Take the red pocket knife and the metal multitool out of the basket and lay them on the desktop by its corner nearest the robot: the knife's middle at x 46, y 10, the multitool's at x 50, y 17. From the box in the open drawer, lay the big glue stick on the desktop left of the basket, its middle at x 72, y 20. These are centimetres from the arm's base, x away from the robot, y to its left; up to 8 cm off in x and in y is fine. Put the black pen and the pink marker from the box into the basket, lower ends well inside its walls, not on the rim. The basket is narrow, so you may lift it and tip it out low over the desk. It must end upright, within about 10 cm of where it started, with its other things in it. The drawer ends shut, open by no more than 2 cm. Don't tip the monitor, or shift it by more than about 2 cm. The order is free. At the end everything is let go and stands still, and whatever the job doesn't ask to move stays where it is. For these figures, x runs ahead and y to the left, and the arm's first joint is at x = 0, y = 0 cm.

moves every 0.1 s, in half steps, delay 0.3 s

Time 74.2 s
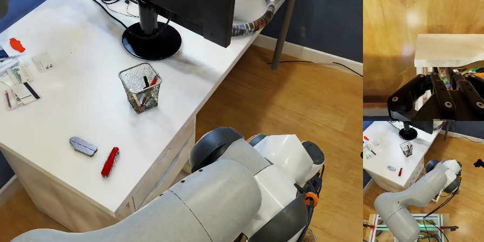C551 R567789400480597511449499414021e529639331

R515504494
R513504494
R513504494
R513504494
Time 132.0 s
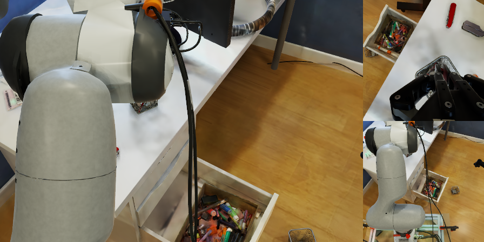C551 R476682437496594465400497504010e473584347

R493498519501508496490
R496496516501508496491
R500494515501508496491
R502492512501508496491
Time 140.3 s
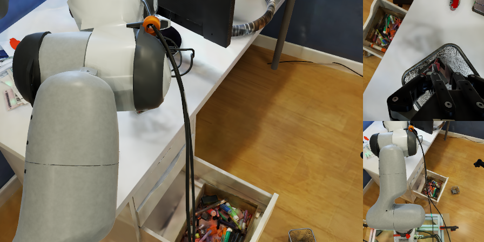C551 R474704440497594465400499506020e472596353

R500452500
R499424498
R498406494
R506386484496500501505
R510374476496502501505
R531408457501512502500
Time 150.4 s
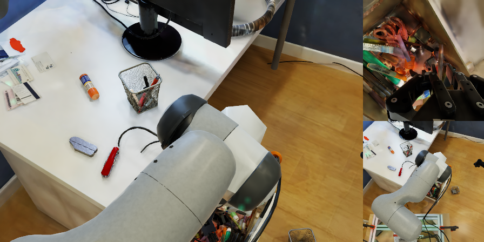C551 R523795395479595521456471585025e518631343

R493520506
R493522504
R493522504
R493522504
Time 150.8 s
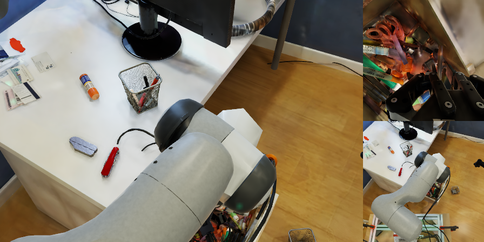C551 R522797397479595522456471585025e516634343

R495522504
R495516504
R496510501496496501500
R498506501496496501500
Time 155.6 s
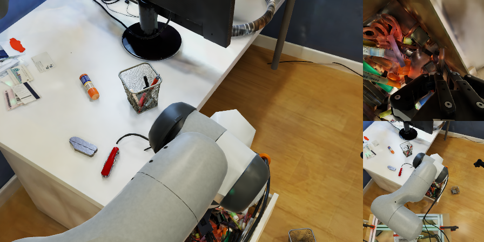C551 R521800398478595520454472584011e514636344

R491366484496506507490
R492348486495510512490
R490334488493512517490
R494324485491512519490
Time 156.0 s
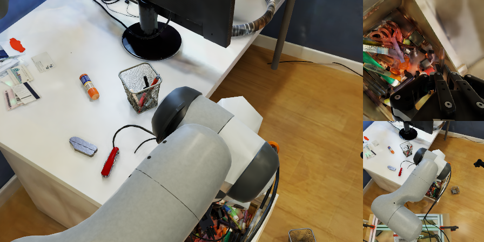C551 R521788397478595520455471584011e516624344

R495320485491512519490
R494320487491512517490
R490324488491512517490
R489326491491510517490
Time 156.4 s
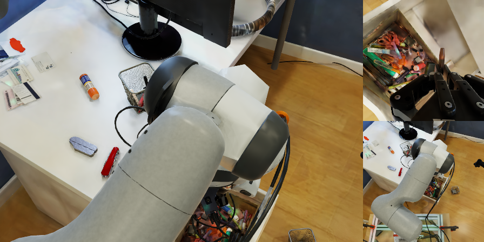C551 R521767397471594519462470587011e514605341

R489330491490510516490
R491330492490510516490
R492332494492510515490
R493332498493508517490
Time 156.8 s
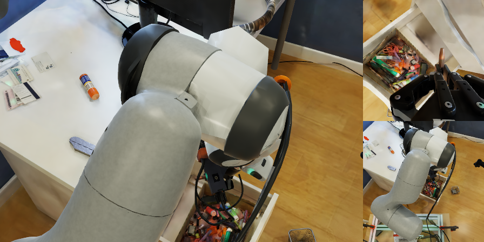C551 R522745397464591518470470591011e509587335

R494334500493508517490
R493334504494510516490
R494336508494510514490
R483338520494510516490
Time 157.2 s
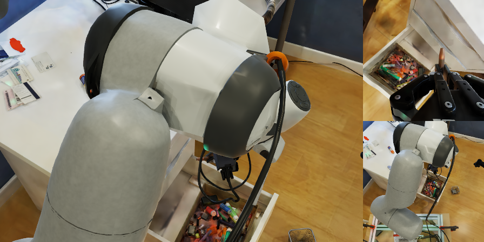C551 R521720396456588516478472594011e502572326

R474342531493510517490
R456354555492514521490
R442368572491516526490
R435400582491516526490
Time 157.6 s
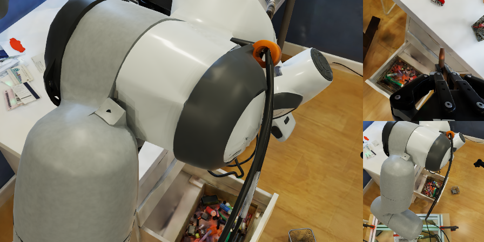C551 R519693396447584515487475596011e496561316

R431428590495514525490
R429446592497514524490
R446464579499510519490
R447474581499510519490
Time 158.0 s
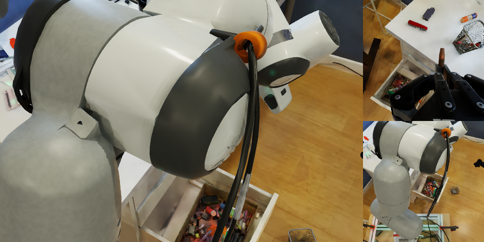C551 R511674402439578513498481598011e492557312

R443480588499512519490
R433480597500512521490
R447486587501510518490
R443486588501510518490
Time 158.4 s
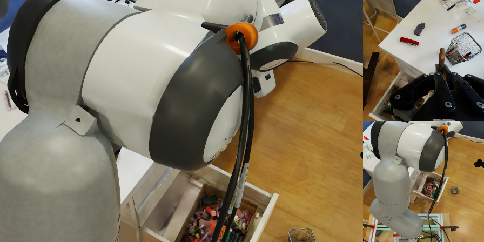C551 R502668409434574514505486599011e490558313

R441484591500510521490
R433480597498512521490
R447484587501510518490
R443484588501510518490
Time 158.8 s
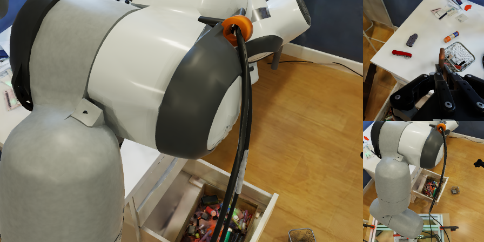C551 R493667417429569516511489599011e490559317

R440482591500512521490
R432482600500512521490
R445484587501510518490
R441488589501510518490
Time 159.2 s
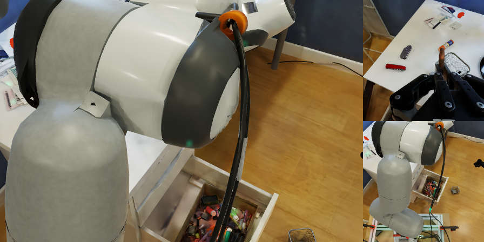C551 R485665424426565517516493599011e490561320

R440492591500512521490
R438494594500514521490
R455496580501512516490
R460504575503510510490
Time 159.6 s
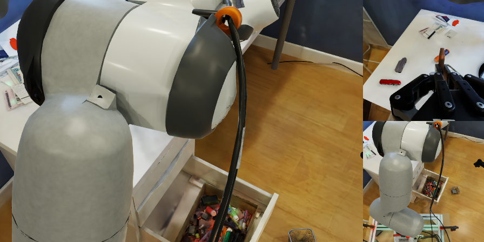C551 R475662432421559518521498598011e490564324

R465508571506508507490
R465510571507508504490
R466512569507506504490
R475510562507506502490
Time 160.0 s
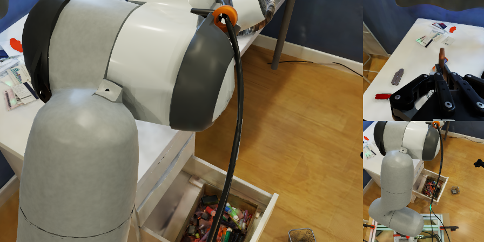C551 R468662438418554519524502597011e490566327

R480510558507506502490
R483510555507508502490
R483510555507508502490
R481510554507508504490
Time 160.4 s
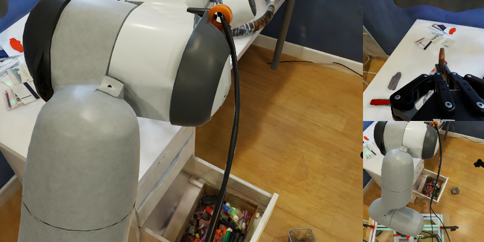C551 R464663441418554519523502597011e489568329

R481510554507508504490
R483508553507508504490
R488506550507506502490
R492504548507506502490
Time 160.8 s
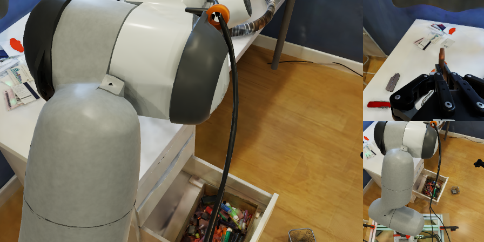C551 R462665443418554519524502597011e489569331

R493502546507506502490
R494502543507508502490
R494502543507508502490
R494502542507506502490
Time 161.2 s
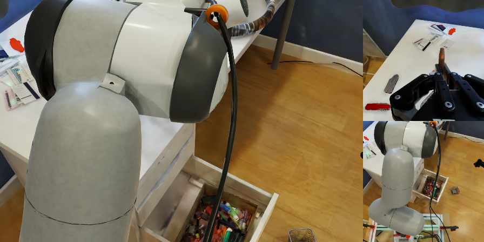C551 R460666444418554519523502597011e489570331

R494502542507506502490
R494502542507506502490
R494502542507506502490
R494502542507506502490
R494502542507506502490
R494502537505506503490
R497502526505504503490
R500502515
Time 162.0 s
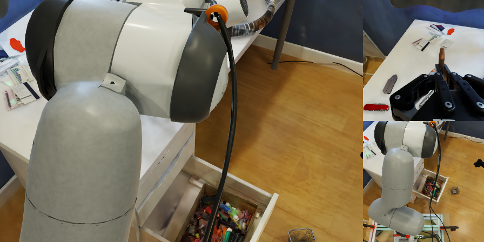C551 R460666445418553520524501597011e489570332

R502500508
R503498503
R502498501
R502498501
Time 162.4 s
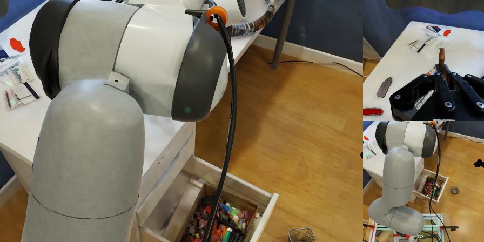C551 R459666449418552522526500597011e489572334

hold
R502520499
R502542499
R502568499
R502584499
R506588498
R508582500
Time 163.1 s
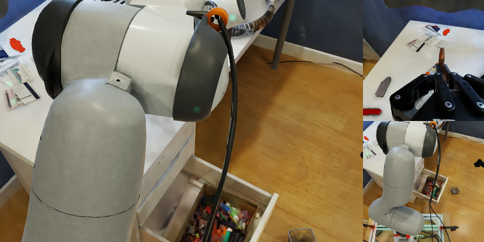C551 R460668449418552523527500596011e489572334

R507552502
R511542503
R515534502
R516534499
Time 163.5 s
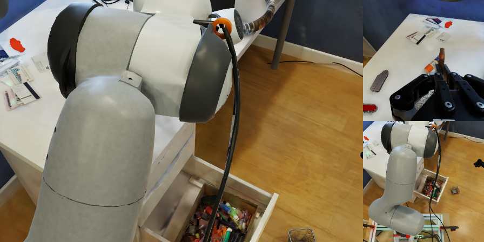C551 R460681448418552522527501596011e491578338

R515524500
R516522497
R516520499
R518518497
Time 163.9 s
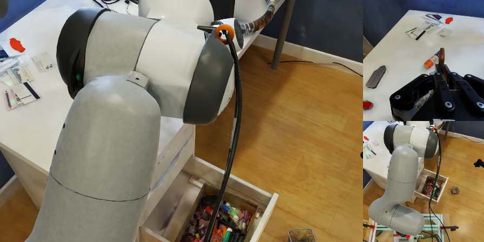C551 R461688448418552522527501596011e492582341

R516516497
R516514497
R516514497
R518516497
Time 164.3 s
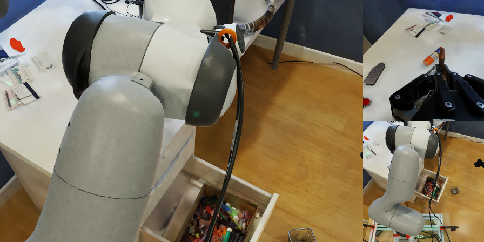C551 R462691448418552523527501596011e493583342

R515514495
R513510496
R510504497
R510502497502498499516
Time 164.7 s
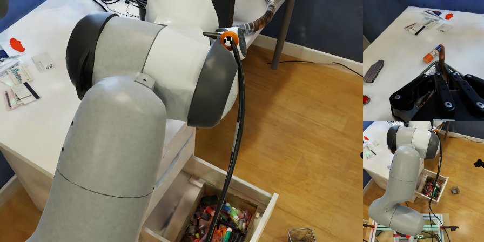C551 R463693448418552523527501596011e494585342

R508500498502498499516
R507500496502498499516
R507500496502498499507
R507500494
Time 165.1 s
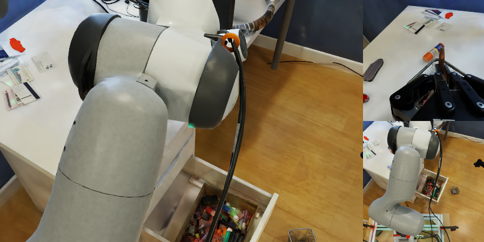C551 R464694448418552523527501596015e494585342

R507500494
R507500494
R507500494
R507500494
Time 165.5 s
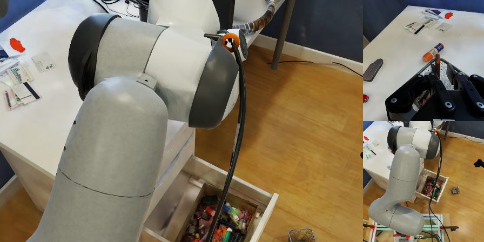C551 R464694448418552523527500596027e494585343

R507500494
R505500494
R501500496
R498498494
R496498495
R496498495
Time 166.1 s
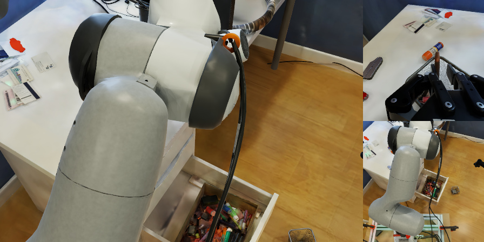C551 R465694448418552523527500596027e494585342

R496498495
R496498495
R496498495
R496498495
R499498496
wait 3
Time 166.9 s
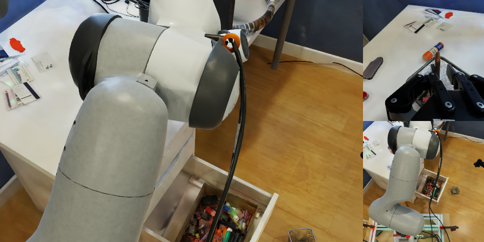C551 R465694448418552523527499596027e494585342

R511478495
R521456492
R536434487
R549416483
R563430467496502493500
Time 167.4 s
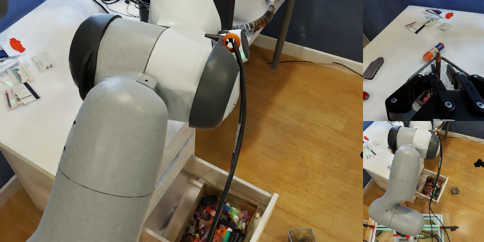C551 R465694448417552523526500596027e495585342

R575454450492504486500
R572478439489504483500
R569492431489504483500
R569500429487504483500
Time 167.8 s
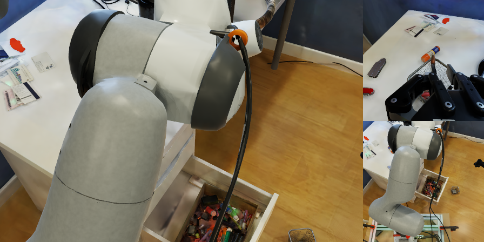C551 R471685447417551524526498596027e496582339

R572502426486506481500
R557500439489504484500
R558498441489504484500
R561498440490504482500
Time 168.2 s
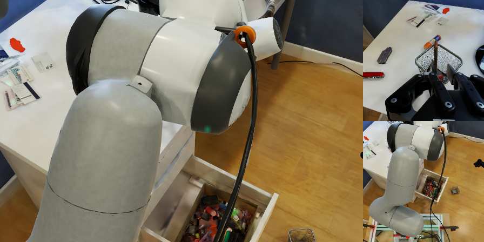C551 R485684439422558524529499596027e496576335

R570502435490506480500
R557500445491506484500
R561502446490506482500
R565508445492506479500
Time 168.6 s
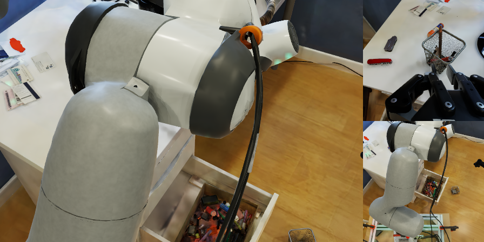C551 R495685432426563523530500595027e497573331

R572512441491506478500
R558510451492506479500
R560514451492506479500
R564520450491506478500
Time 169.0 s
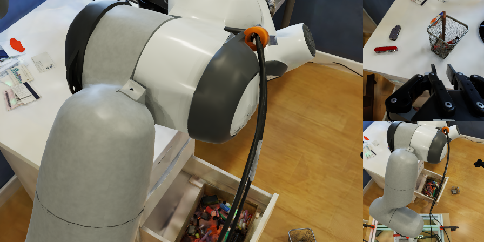C551 R503686425430568522532502595027e497571329

R572526447491506476500
R558522456494506479500
R558526456494506479500
R560532455494504479500
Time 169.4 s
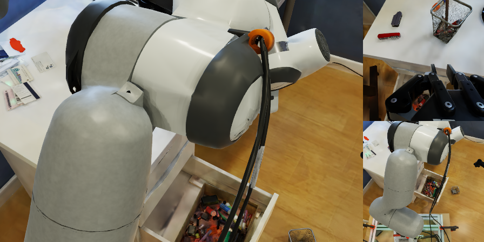C551 R514689417436574521534503594027e498569327

R567540451493504477500
R557532460496502480500
R555542461496502480500
R558552462494502481500
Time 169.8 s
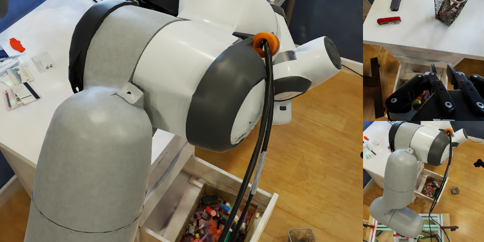C551 R523694411442579520538504593027e499569326

R563564458494502479500
R553556467494502481500
R552564470495502483500
R552568472494500481500
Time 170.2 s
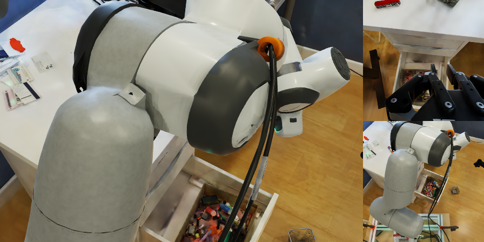C551 R530699405447583519540504592027e500569325

R557576468494500481500
R547564476495500483500
R547570476495500483500
R548574477497500482500
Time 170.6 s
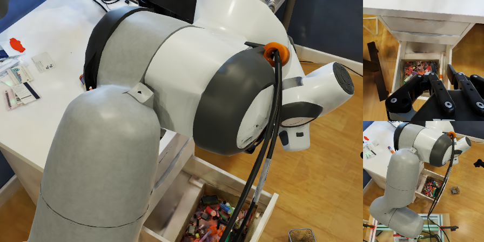C551 R538708399454587518542504591027e502572327

R551582476496500480500
R544568481497500482500
R545570482495500485500
R547572484497502482500
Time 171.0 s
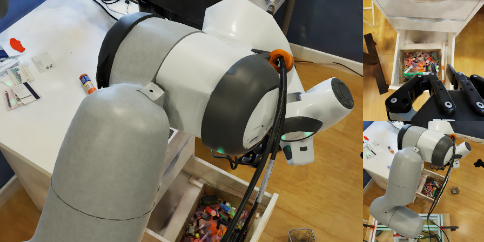C551 R543718395459590516544504590027e504576330

R556580483497502482500
R547568490497502484500
R549572490498502486500
R552576491497502484500
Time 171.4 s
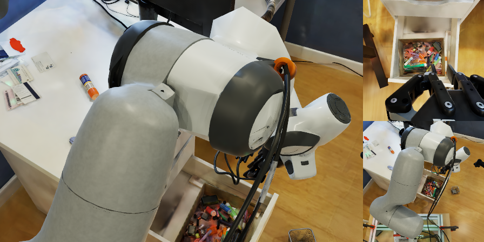C551 R548729390465593514545504589027e507581333

R557582489499502482500
R548570494500502485500
R548574494500502485500
R550576493500502485500
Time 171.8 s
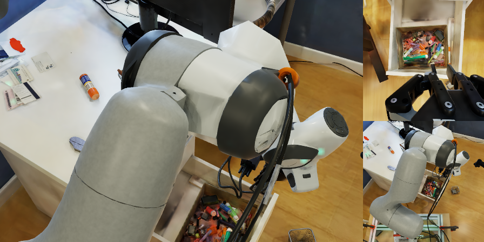C551 R554739386470595511546504588027e509587335

R556582492499502484500
R547570496502502485500
R548574494502502485500
R550578493501504483500
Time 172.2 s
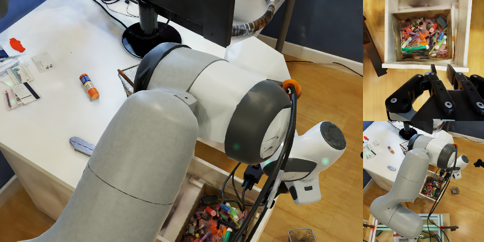C551 R559749381475596509548504588027e512594338

R554584492499504484500
R547570496500502485500
R545576497500502485500
R548580498499504484500
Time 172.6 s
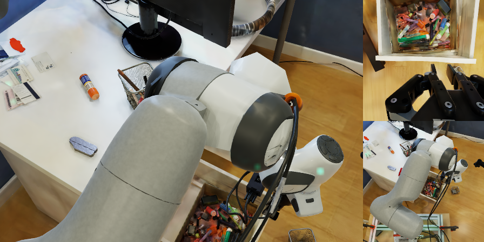C551 R565759377481598507549503587027e515602340

R549588496501504483500
R541598498502504485500
R534600502503504489500
R526580511503502491500
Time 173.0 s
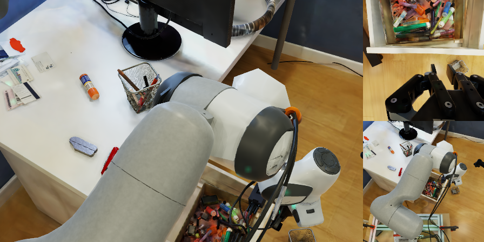C551 R569770374486599505550503587027e517611341

R520570519504502493500
R516560526507502494500
R512554528507504494500
R512550526507504496500
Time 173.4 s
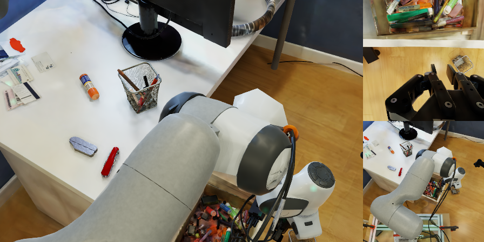C551 R572781371489599503550503586027e519622342

R509540522507504496500
R509536522507506496500
R509530522507506496500
R507528523507506496500
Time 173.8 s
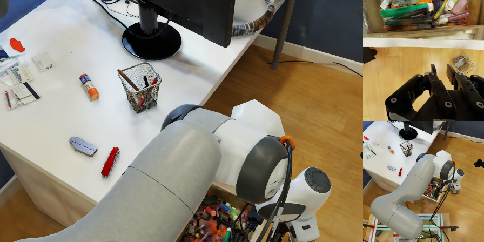C551 R573789371490599503549503587027e519629342

R507528523505506496500
R504528522505506496500
R504528520505504496500
R504522520505504496500
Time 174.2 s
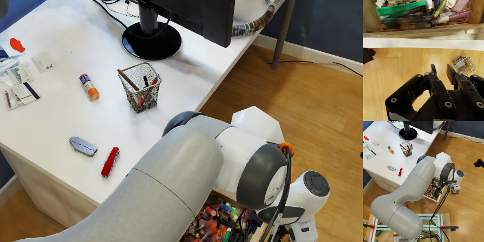C551 R573792371490599503549502587027e519633341

R503516518505504496500
R506510519505504496500
R506506519505506496500
R505506517505506496500
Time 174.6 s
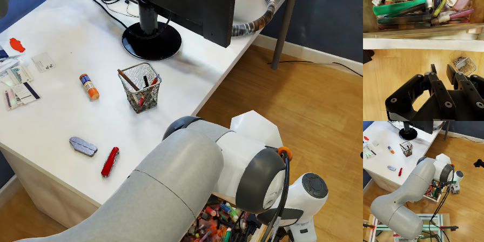C551 R573795372490599503549502587027e519636341

R503506516505506496500
R503506516505504496500
R503506516505504496500
R503506516505504496500
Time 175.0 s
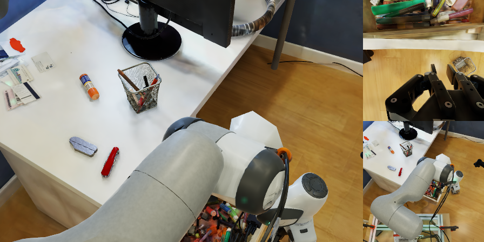C551 R574795372490599503550502587027e519637341

R503506516505504496500
R503506516505504496500
R503506511503504497500
R502506508
R503504503
R503502503
hold
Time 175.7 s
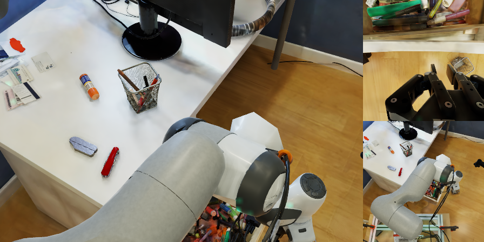C551 R574796374491600505551500586027e520637340

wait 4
R489502505502500501500
R479502513503500503500
R472500517504500505500
R468500518504498505500
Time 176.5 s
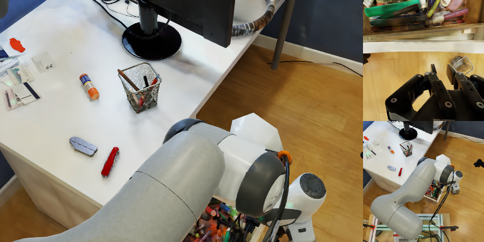C551 R574796374492600505551500586027e520637340

R463498517504498507500
R461496518504500507500
R454496520505500511500
R441496526506500515500
